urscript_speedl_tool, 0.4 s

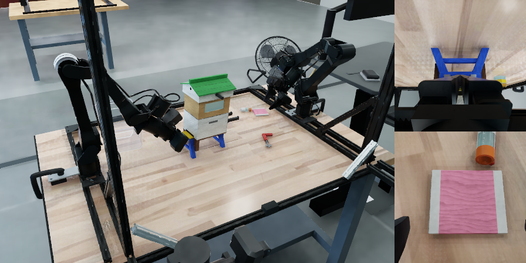R 329 685 1363, -60 79 -8, -14 0 99, 79. L -56 667 1031, 65 64 41, -54 0 84, 0. Camera 731, 0 52 85, 100 0 0

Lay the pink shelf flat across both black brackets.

speedl(in_tool([0.000, 0.002, 0.015, 0.00, 0.00, 0.00]), a=5) # right
rq_move(0) # right
speedl(in_tool([0.000, 0.000, 0.000, 0.00, 0.00, 0.00]), a=5) # left
rq_move(254) # left
